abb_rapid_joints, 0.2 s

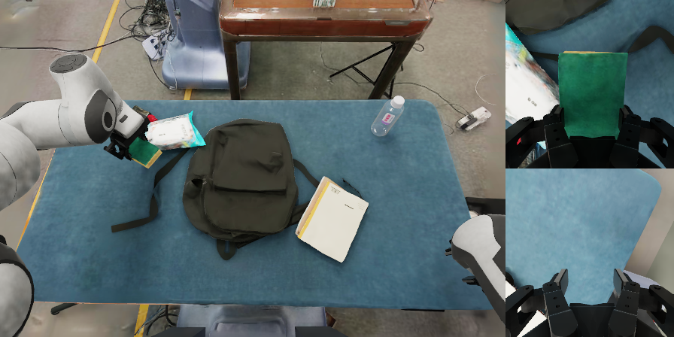R joints -55 -21 11 -159 6 138 -25, 261 -510 174, 0 0 -100, -93 -36 0, 55. L joints 12 21 -5 -112 3 131 80, 602 327 140, -4 1 -100, -86 51 4, 54. Camera 215 -40 855, 40 2 -91, 0 -100 -2
T_ROB_R: MoveAbsJ [-55.2,-21.3,10.6,-159.2,5.8,137.9,-25.5], vmax, fine, tool0;
T_ROB_R: g_MoveTo 54.8;
T_ROB_L: MoveAbsJ [11.8,21.3,-5.2,-111.7,3.2,130.8,80.5], vmax, fine, tool0;
T_ROB_L: g_MoveTo 54.1;

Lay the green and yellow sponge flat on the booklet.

T_ROB_L: MoveAbsJ [9.6,15.8,-6.4,-118.7,2.7,134.2,75.7], vmax, fine, tool0;
T_ROB_L: g_MoveTo 13.9;
